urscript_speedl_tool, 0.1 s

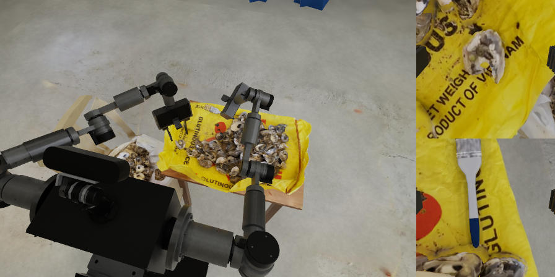R 88 938 768, -22 84 50, 49 -35 80, 81. L -139 951 600, 11 97 -21, -88 0 -47, 74. Camera 1069, 0 85 52, 100 0 0

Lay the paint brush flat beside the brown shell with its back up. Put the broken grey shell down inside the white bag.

speedl(in_tool([-0.012, 0.004, 0.052, -0.09, 0.05, -0.03]), a=5) # right
rq_move(141) # right
speedl(in_tool([-0.002, -0.003, 0.045, 0.07, 0.06, 0.03]), a=5) # left
rq_move(75) # left
